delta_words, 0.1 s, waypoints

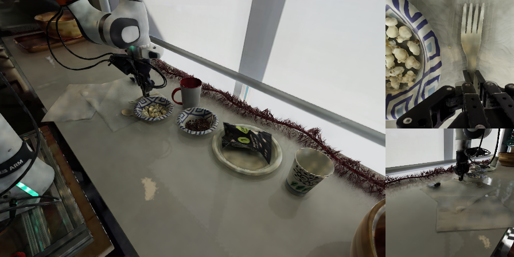R -191 452 716, 1 100 -2, -66 2 76, 9. Camera 480, 2 67 74, 100 -2 0

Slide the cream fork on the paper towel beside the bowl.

R left 6 down 2 near 10 tipaway 1 cw 3 close 9
